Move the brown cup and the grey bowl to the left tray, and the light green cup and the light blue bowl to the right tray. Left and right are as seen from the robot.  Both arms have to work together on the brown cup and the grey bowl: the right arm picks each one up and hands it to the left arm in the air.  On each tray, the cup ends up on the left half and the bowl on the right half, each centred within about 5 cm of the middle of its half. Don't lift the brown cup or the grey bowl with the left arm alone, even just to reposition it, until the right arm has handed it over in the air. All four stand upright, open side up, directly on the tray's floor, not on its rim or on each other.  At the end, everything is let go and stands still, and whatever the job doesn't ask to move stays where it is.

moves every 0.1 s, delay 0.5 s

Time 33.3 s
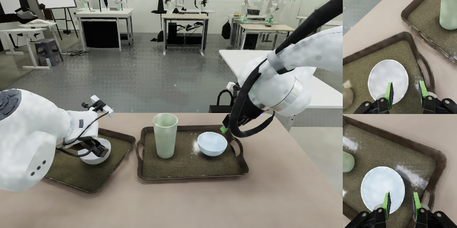C533 R557613400461589525584523550051e594506279 L442609369514581556581523446058e399510240

R502499498500501500508
R501501498
hold
hold
hold
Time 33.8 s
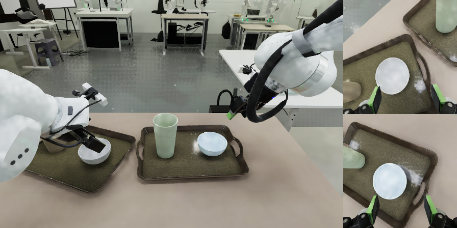C533 R560601398461589525584523550087e597506270 L442603367515582556581522446087e396515227

hold
hold
hold
hold
hold
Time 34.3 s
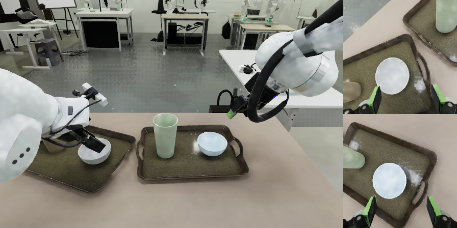C533 R561601398461589525584523549087e597506269 L442603367514582556581522446087e397515227

hold
hold
hold
hold
hold
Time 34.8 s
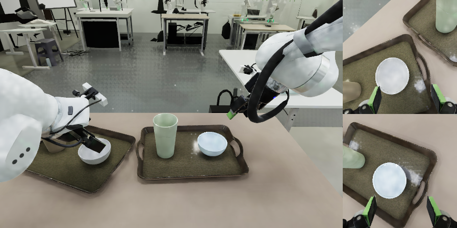C533 R561601397462589525584523549087e597506269 L442603367514582556581522446087e397516227

hold
hold
hold
hold
hold
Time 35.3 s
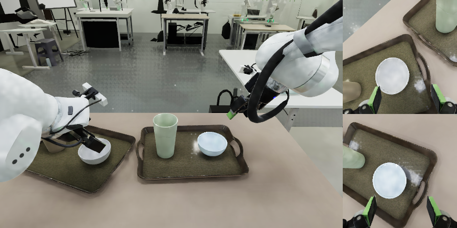C533 R561601397462589525584523549087e597506269 L442603367514582556581522446087e397516227

done
